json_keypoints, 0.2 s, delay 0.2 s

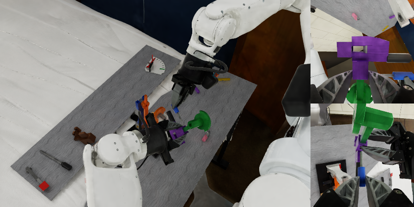R 345 -1 410, 6 57 -82, 18 81 56, 12. L 286 52 377, -33 -87 -36, 82 -46 35, 24. Camera 108 450 1038, 36 -52 -78, -82 -57 0
{"right": {"points": [338.7, -68.8, 509.1, 342.5, -13.9, 401.2, 348.3, 12.0, 419.4]}, "left": {"points": [325.7, 157.0, 420.1, 303.9, 42.3, 384.5, 268.0, 62.4, 369.0]}}

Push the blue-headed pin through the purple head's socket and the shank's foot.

{"right": {"points": [338.9, -63.1, 499.3, 344.4, -2.9, 395.1, 348.2, 13.1, 406.5]}, "left": {"points": [325.8, 157.2, 419.9, 294.2, 48.0, 380.1, 277.9, 57.1, 373.0]}}
